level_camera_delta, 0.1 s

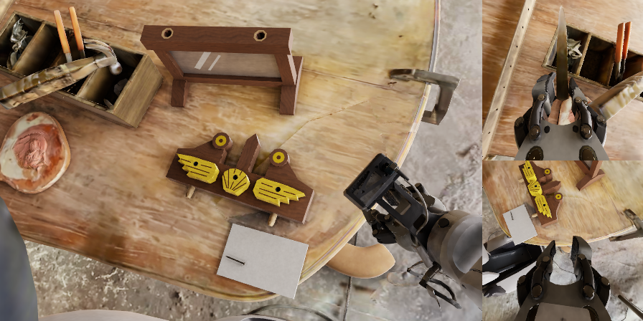R 39 705 178, -55 64 53, 69 0 72, 30. L -741 696 504, 14 66 73, 99 -9 -11, 23. Camera 851, -21 92 33, 97 23 0

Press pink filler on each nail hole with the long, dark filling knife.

R500500500500500500501 L496522505501499500477
